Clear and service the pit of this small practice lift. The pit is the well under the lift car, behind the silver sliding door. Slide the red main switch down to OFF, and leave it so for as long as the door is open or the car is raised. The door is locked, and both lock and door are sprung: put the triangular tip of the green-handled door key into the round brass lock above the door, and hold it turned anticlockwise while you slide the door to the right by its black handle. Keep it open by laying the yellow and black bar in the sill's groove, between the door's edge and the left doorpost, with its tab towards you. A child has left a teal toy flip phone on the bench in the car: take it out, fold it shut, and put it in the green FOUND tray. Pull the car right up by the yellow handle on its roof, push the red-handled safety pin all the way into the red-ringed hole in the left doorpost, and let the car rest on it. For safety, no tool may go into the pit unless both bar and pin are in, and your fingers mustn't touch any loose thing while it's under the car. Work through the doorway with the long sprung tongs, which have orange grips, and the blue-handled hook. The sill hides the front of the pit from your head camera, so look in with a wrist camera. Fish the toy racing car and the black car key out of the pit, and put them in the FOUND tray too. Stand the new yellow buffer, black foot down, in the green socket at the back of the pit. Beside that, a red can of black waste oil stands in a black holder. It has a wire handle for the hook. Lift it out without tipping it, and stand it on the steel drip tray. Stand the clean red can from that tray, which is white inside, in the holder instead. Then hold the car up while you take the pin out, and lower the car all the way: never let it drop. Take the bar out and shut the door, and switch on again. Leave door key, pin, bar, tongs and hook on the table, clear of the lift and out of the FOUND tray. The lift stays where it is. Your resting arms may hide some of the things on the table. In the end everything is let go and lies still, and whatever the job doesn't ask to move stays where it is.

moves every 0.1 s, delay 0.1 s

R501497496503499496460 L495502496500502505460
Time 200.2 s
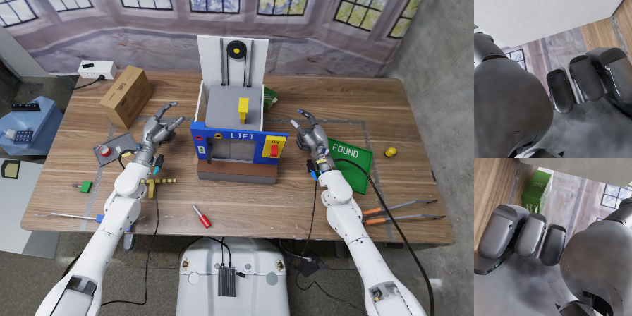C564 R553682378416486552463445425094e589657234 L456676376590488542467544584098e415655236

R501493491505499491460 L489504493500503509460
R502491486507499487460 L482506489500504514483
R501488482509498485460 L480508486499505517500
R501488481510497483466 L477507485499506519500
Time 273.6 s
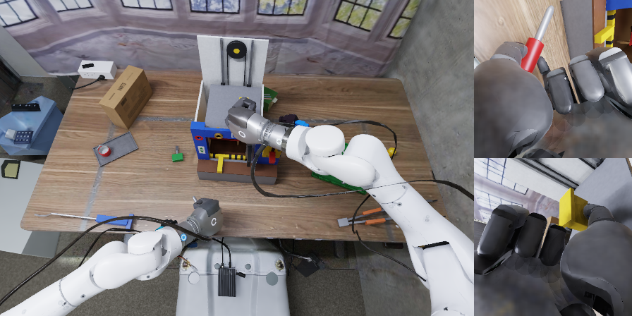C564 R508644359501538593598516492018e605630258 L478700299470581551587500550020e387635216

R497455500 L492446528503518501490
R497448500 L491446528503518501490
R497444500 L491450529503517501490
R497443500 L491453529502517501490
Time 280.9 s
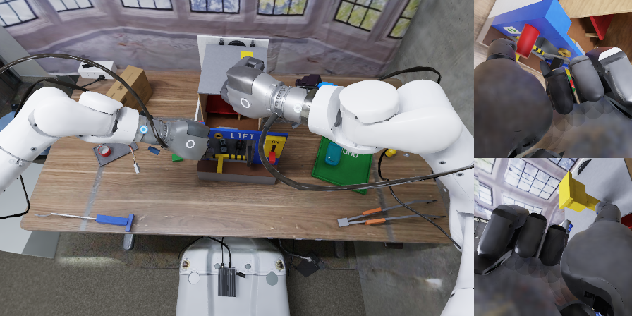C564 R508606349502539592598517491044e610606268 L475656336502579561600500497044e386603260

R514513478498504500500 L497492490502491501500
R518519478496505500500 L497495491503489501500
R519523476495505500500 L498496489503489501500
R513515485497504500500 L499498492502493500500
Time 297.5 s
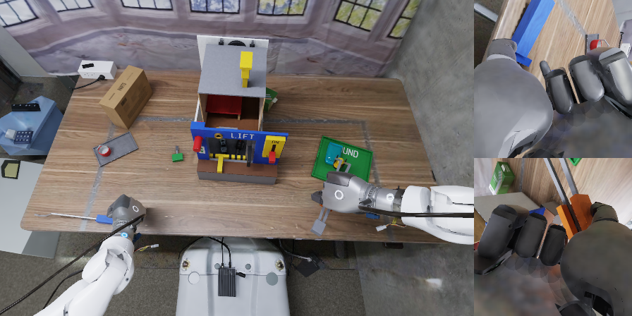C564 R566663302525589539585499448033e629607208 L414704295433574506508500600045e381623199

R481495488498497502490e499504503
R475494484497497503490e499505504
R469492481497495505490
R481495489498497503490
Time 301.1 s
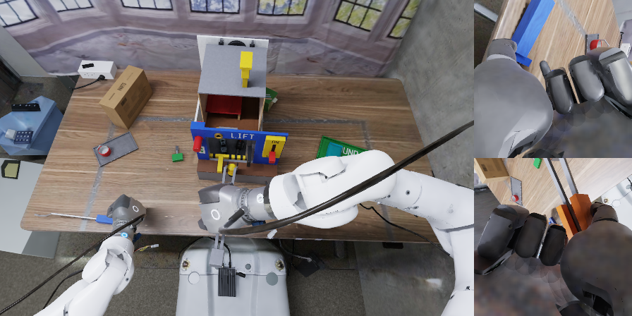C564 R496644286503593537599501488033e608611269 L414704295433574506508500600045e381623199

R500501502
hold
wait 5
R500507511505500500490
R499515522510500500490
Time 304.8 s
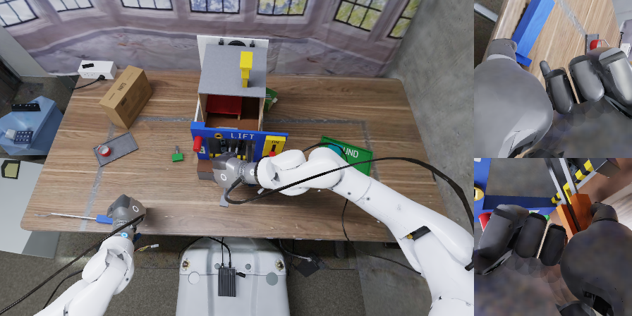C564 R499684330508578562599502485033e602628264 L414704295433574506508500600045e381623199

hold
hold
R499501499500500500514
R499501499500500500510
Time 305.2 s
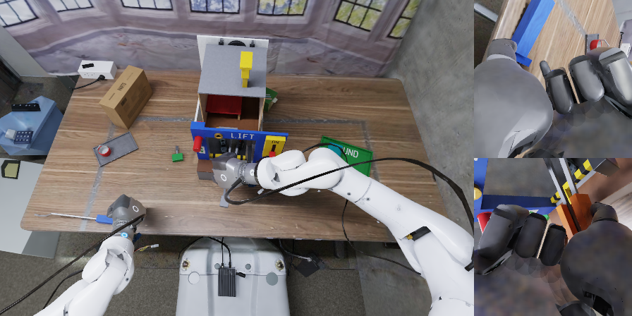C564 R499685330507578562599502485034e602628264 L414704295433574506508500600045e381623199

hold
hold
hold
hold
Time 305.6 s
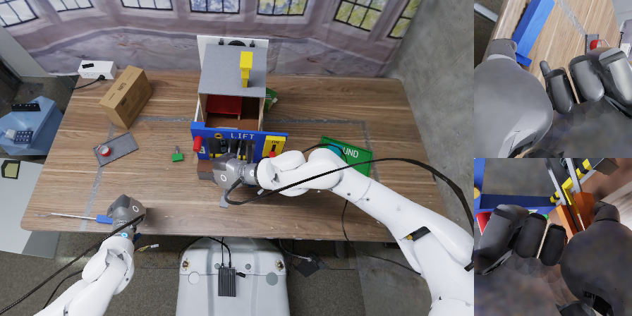C564 R499685330507578562599502485040e602628264 L414704295433574506508500600045e381623199

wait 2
R500493496499500499500
R500486491497500499500
R497475484496496499500
R497470480495493498500
R497472482495489499500
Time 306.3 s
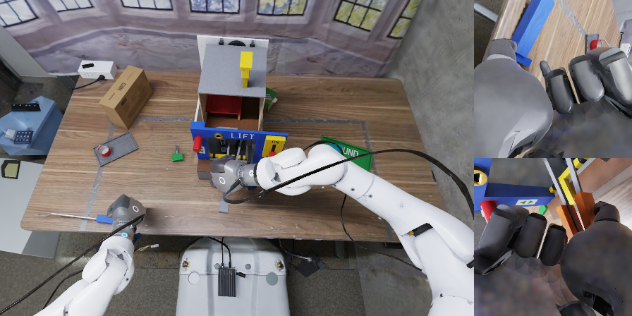C564 R498680323507582556599499489040e602626266 L414704295433574506508500600045e381623199

R498477486494486500500
R501487494495488501500
R502493501496491501500
R503497503498495500500
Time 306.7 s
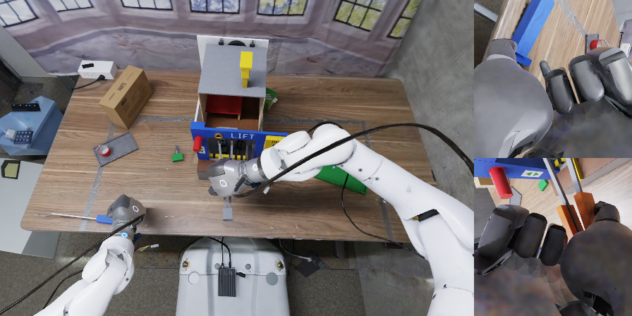C564 R497673317496587550600500507040e601620271 L414704295433574506508500600045e381623199

R501497504e502492503
R500499502e503494501
R502500501
hold
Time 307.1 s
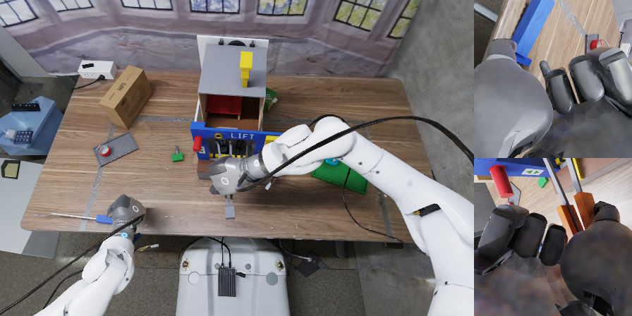C564 R497672318495587549600500509040e600618272 L414704295433574506508500600045e381623199

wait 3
R500504500
R500509501
R499513500
R499513499499500501500
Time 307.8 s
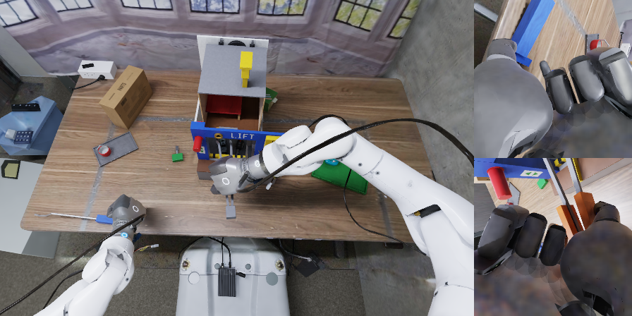C564 R497674318495587550600500510040e601618272 L414704295433574506508500600045e381623199

R499511499e504496499
R500510499e504494500
R502506501
R500505500
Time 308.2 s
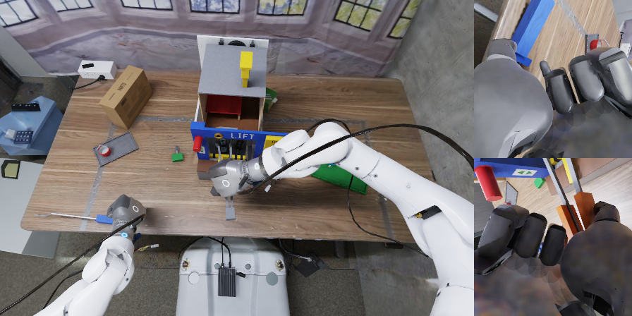C564 R497678318494587549600501510040e601618271 L414704295433574506508500600045e381623199

R499506501
R499508500
R499507499
R500504499e502496500
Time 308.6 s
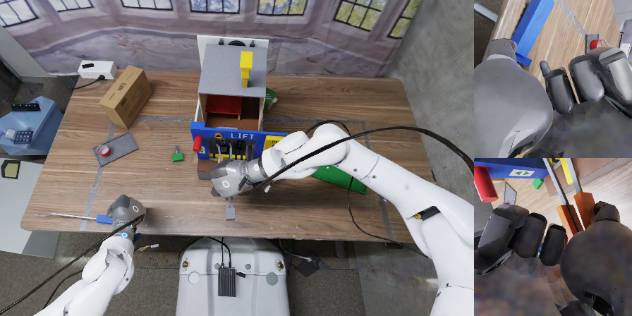C564 R497680318494587549600501510040e601618271 L414704295433574506508500600045e381623199

Re502495501
hold
hold
hold
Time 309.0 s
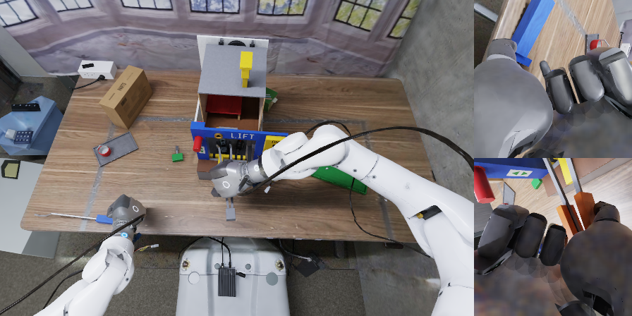C564 R497680319495587549600501510040e602617271 L414704295433574506508500600045e381623199

hold
R499500499499500501481
R499500499499500501481
R501501501500500500490
R501501501500500500490
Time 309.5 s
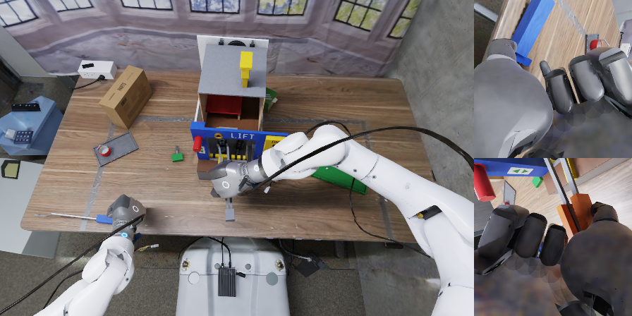C564 R497680318494587548599502510034e602617271 L414704295433574506508500600045e381623199

R501500500500500500490
R500500500
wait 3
R500489500
R501478500499500500490
R501462497
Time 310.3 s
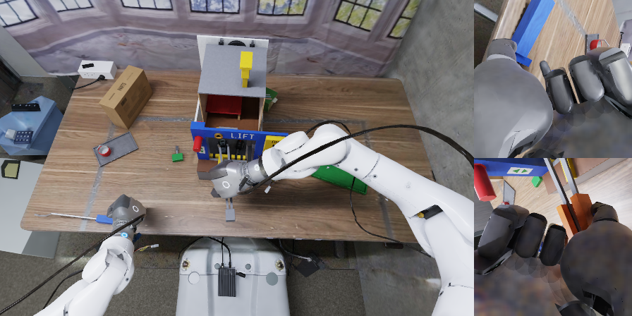C564 R497678317494588547599502510034e602616271 L414704295433574506508500600045e381623199

R502453495500500501490
R502452483502500501490
R504455474504500499490
R504467468
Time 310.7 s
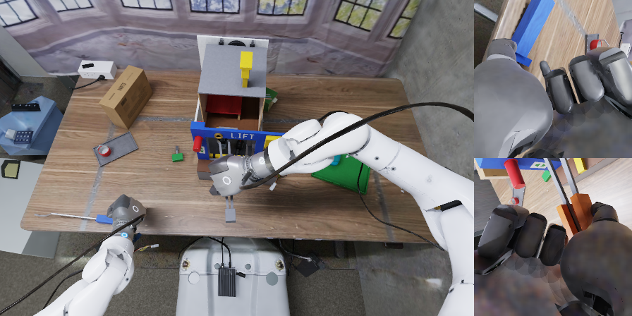C564 R498661311494588546600503509034e605609272 L414704295433574506508500600045e381623199

R504477470501499500490
R504482469
R503488480
R504489480497501501490
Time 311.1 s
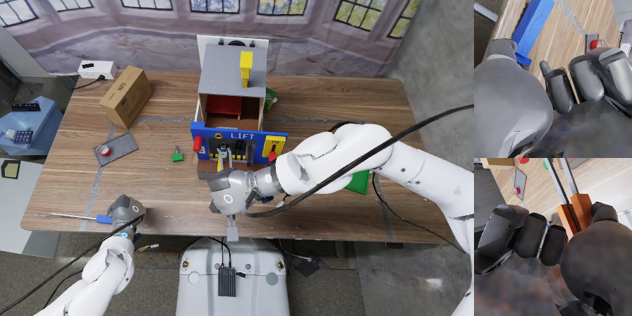C564 R499652299493588546599502510034e611603269 L414704295433574506508500600045e381623199

R506487473493503501490
R507485469493503501490
R513488472494507501490
R519492473494510500490
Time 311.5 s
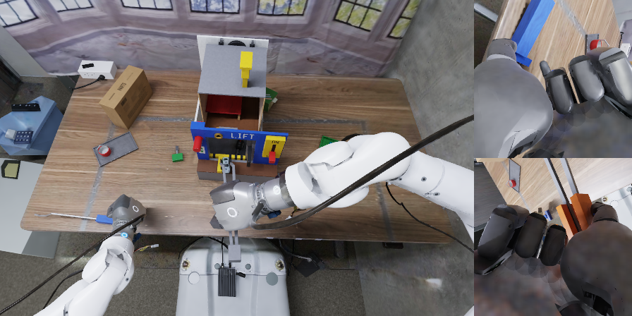C564 R501647287493592538600505505034e615600264 L414704295433574506508500600045e381623199

R515497482496507499490
R519501487498510497490
R526502487498516496490
R532505489498518495490
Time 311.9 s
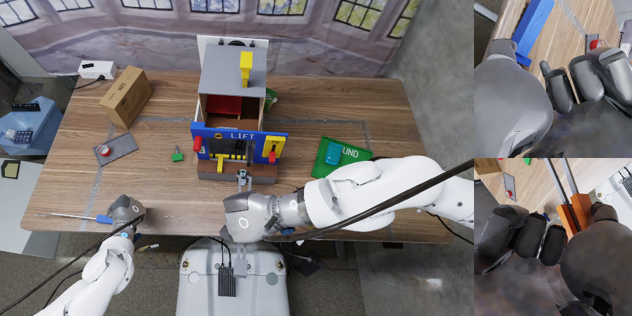C564 R508646280501595533599503489034e623595253 L414704295433574506508500600045e381623199

R533506493499519495490
R533506505500518496490
R532506514500517496490
R521505513500512498490
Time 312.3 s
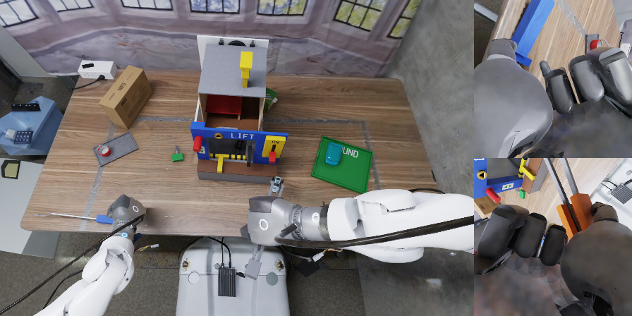C564 R521647280514594529593497464034e629589237 L414704295433574506508500600045e381623199

R521506517500512499490e501520481
R524507523500513498490e501517485
R523507526500514498490
R513504515500508499490
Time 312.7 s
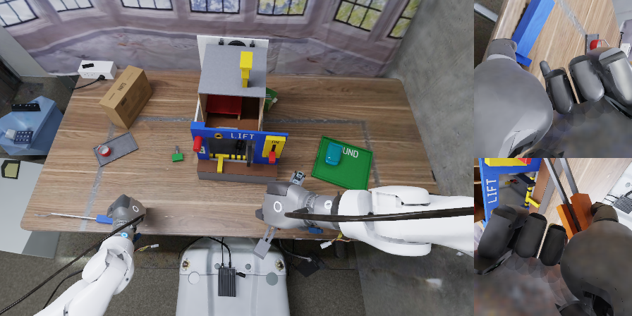C564 R530649289522594527585495448034e629595231 L414704295433574506508500600045e381623199

R515504516501507499490e499519498
R519505523501510498490e498528500
R521506527501512499490
R514503519501508500490
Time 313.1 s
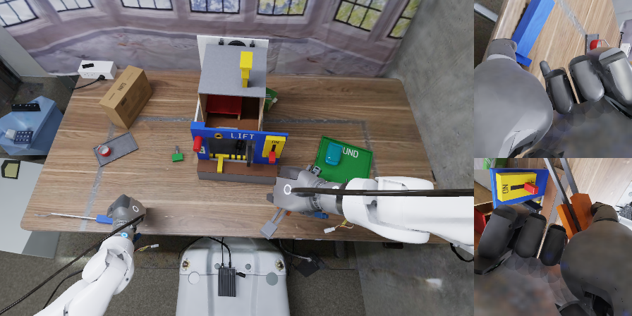C564 R537651297528592525578493437034e629601231 L414704295433574506508500600045e381623199

R517507518501509499490e497526498
R521511521502511499490e495536497
R521513522502512500490
R514509512501507500490
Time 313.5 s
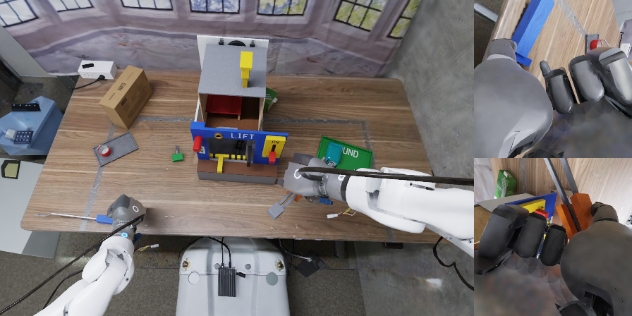C564 R545654306534591524568494426034e628609229 L414704295433574506508500600045e381623199

R515513509501508500490e496520490
R520519512503510500490e495526484
R523524512503512500490
R514516505501507500490
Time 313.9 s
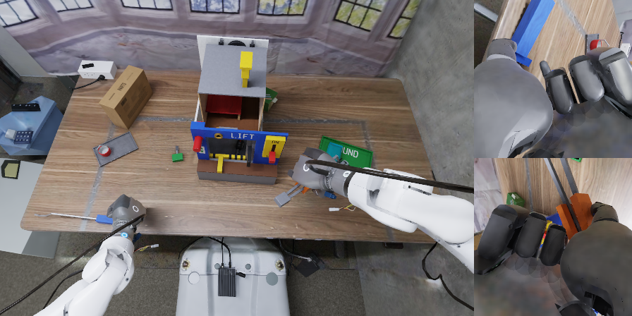C564 R553659312538590523557497418034e626616225 L414704295433574506508500600045e381623199

R513518505501507501490
R518520510503509500490
R519524508502509500490
R511517504501505500490
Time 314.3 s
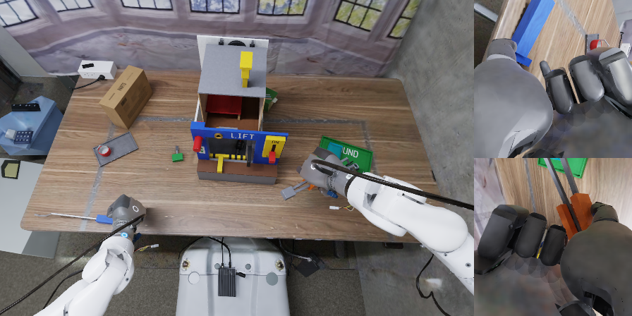C564 R560667316541589522547501412034e625621220 L414704295433574506508500600045e381623199

R507515502500504500490
R506515502
R504515501500502501490
R504513501
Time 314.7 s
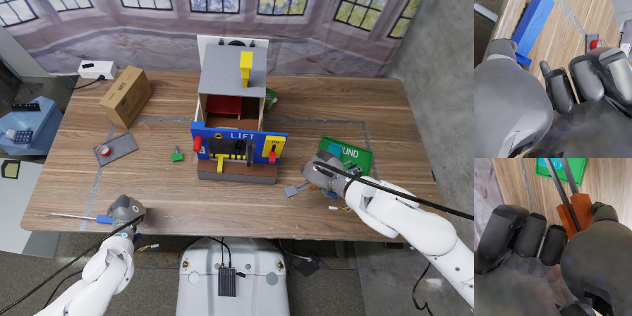C564 R564672318542588521542502409034e624624217 L414704295433574506508500600045e381623199

R503511501500502500490
R502507500
R500506499
R500507500
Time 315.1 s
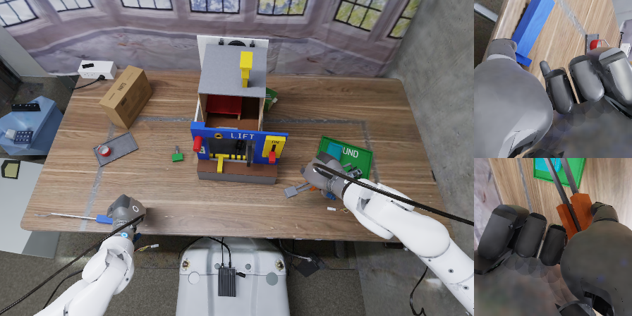C564 R565676318542588520540502409034e624626216 L414704295433574506508500600045e381623199

R500508500
R500508499
R500505499
R500502499
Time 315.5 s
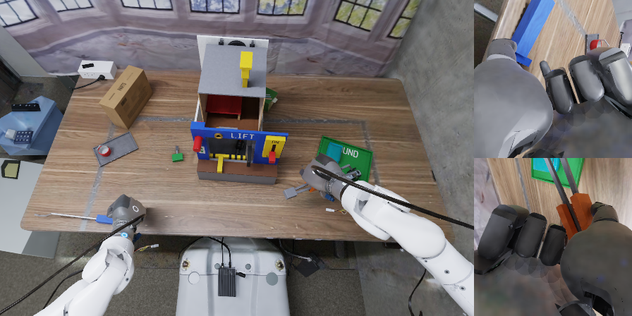C564 R565679318542588520540502409034e623627215 L414704295433574506508500600045e381623199

hold
hold
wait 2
R500500501501500500514
R500500501501500500509
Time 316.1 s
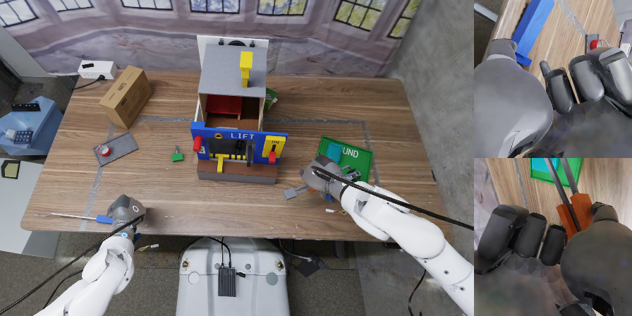C564 R565679318542588520540502408035e623627215 L414704295433574506508500600045e381623199

hold
hold
hold
hold
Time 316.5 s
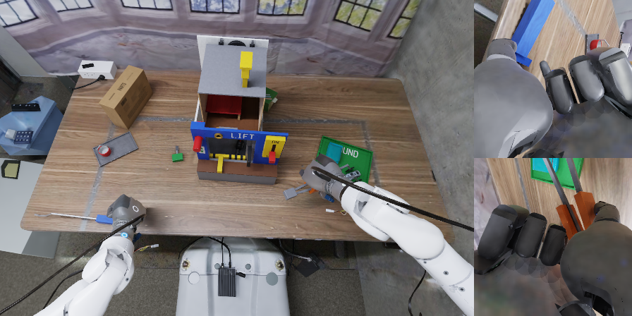C564 R565679318542588521540502408040e623627215 L414704295433574506508500600045e381623199

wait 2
R499492499
R498484498499499500500
R491476491497496501500
R486471485496493501500
R482474481496491501500
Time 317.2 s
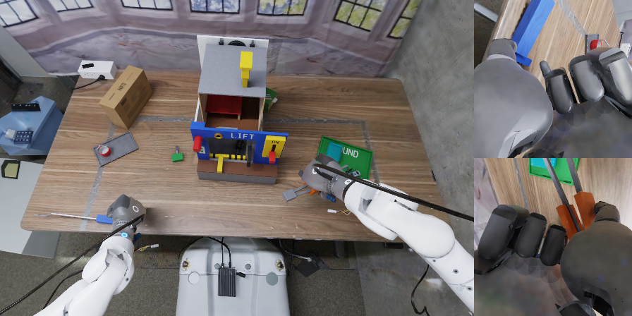C564 R562673314540590518543499410040e624624216 L414704295433574506508500600045e381623199

R481479480496490501500
R480483478495490501500
R489489488498494500500
R488489489498494500500
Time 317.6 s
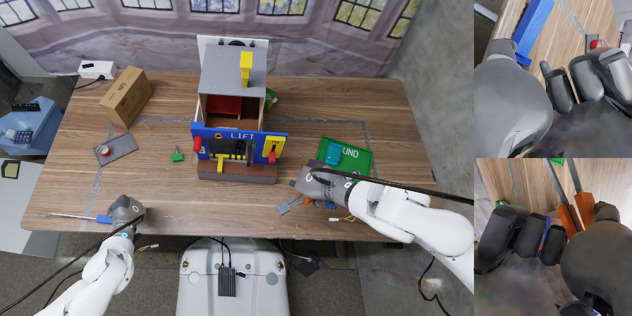C564 R554666306535592517555494416040e626620219 L414704295433574506508500600045e381623199

R482488481494492501500
R478485478494489502500
R477486481496489502500
R474488483497488501500
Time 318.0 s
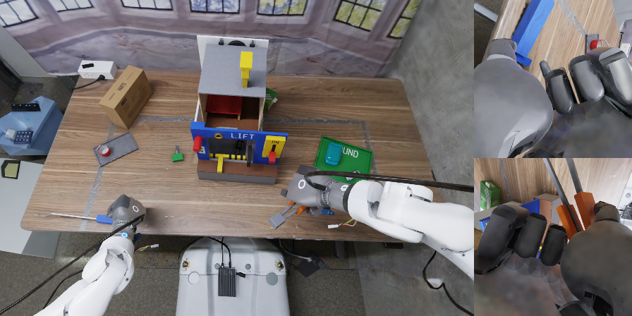C564 R546661298530594513564490424040e627615224 L414704295433574506508500600045e381623199

R474490484497488501500
R473492486499488502500e496501520
R470494487500487503500e493509522
R469495487500487503500
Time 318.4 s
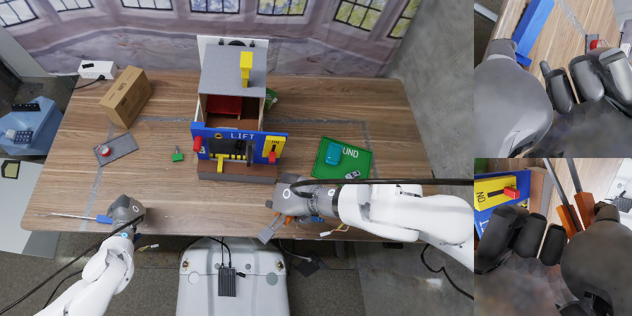C564 R534658291525596514576490436040e626613231 L414704295433574506508500600045e381623199

R469495488501487503500
R466495488501486503500
R470496490500488502500
R470496492500487503500e489500528
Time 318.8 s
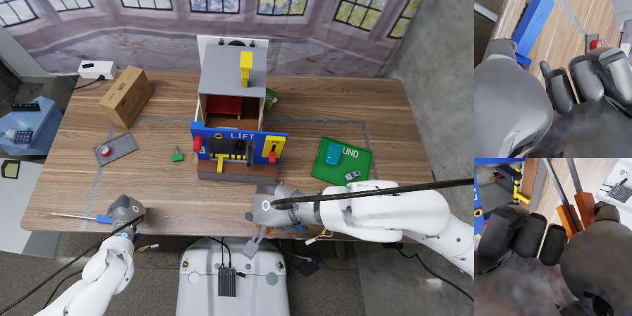C564 R522656286518597519587493451040e622618240 L414704295433574506508500600045e381623199

R467496492501485504500e488498530
R475497494501488502500
R474494497501487502500
R473492500502485502500
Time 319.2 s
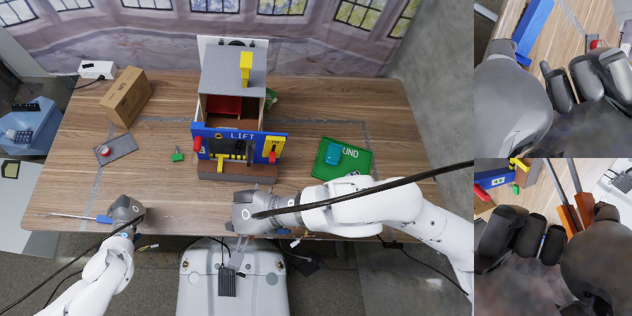C564 R510655283510597522595498468040e617619251 L414704295433574506508500600045e381623199

R480493501502489502500e489492523
R486487507504490501500e492482523
R488481515507487500500
R488478516507487500500
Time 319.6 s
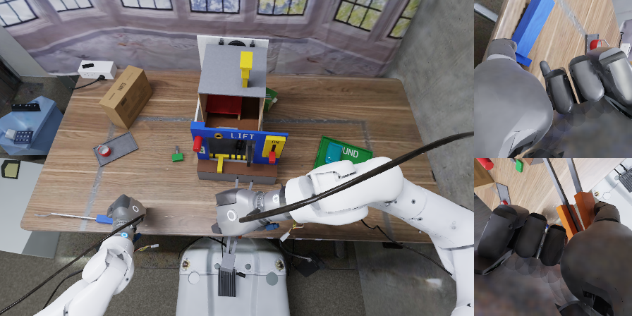C564 R502651284503596528599501485040e611618261 L414704295433574506508500600045e381623199

R492480515506490500500
R497489510504495500500e497486511
R499496505e501490504
R502501502
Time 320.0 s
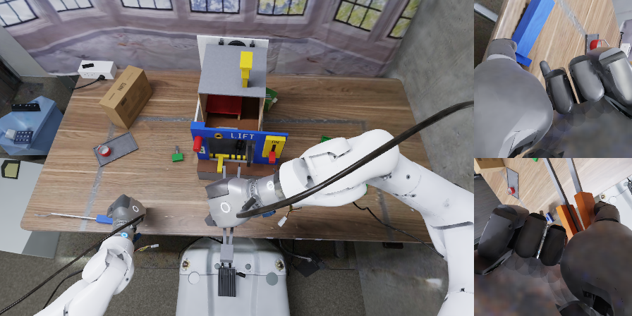C564 R499644288499594534600502497040e607614268 L414704295433574506508500600045e381623199

hold
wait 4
R497507511503502500500
R494514522507504500500
R493518525506504500500
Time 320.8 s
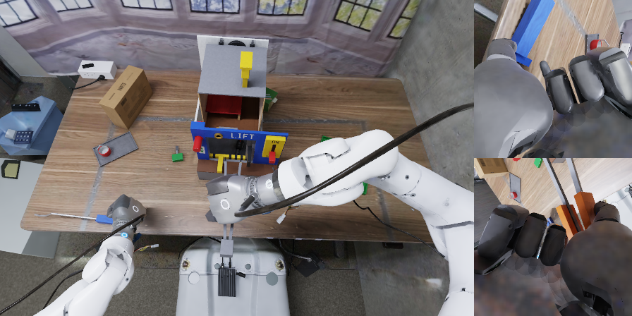C564 R499646292501592539600501495040e607614268 L414704295433574506508500600045e381623199

R493520525505504500500
R493521526505504500500
R495514513
R497515512500502500500
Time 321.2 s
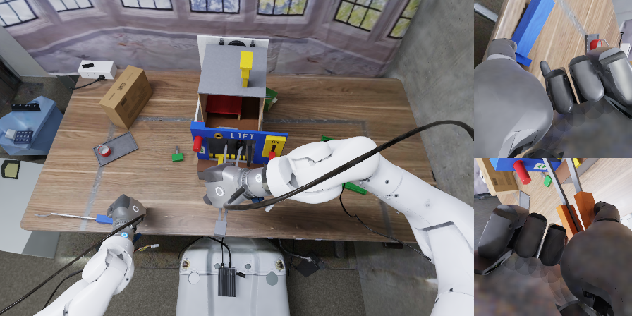C564 R497654303504588547599502489040e603620268 L414704295433574506508500600045e381623199

R497520521501503499500
R498525526501504499500
R498515513
R500518511499502499500
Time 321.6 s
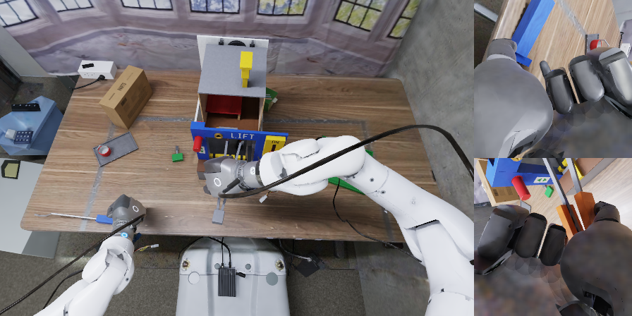C564 R496661312507587548599501485040e601624268 L414704295433574506508500600045e381623199

R501524516
R502525514499502499500
R502522508
R500520504
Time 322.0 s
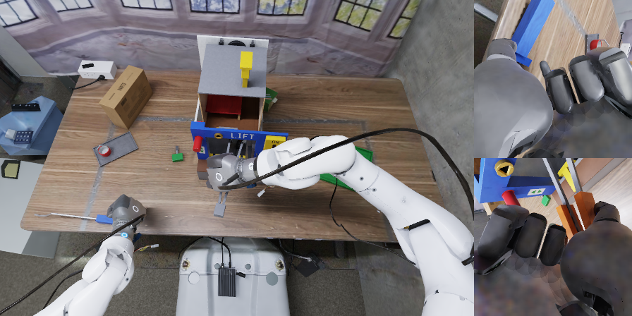C564 R497669318509587548598500482040e599627267 L414704295433574506508500600045e381623199

R501519503
R500511500
R500509499
R499510499
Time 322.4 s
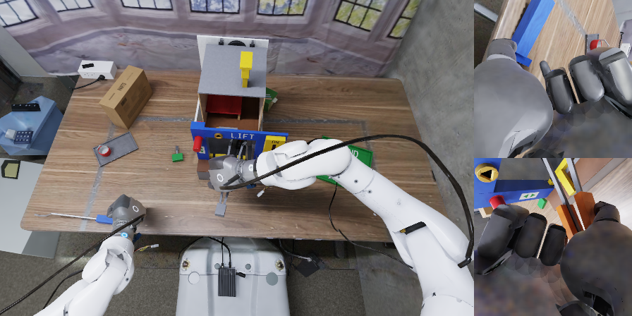C564 R497675320509587548598500482040e599629266 L414704295433574506508500600045e381623199

R500511499
R499509498
R499506499
R499506499
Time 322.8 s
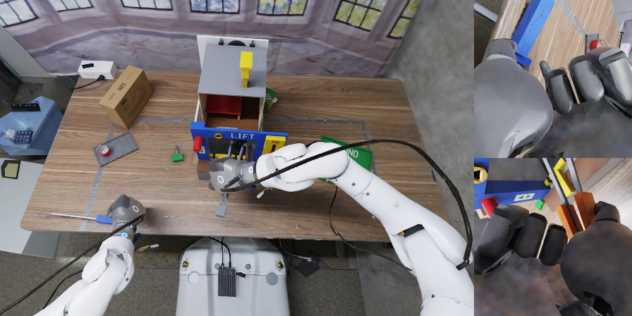C564 R498678320509587548598500482040e599630265 L414704295433574506508500600045e381623199

R499507499
R499508498
R499506498
R499503498
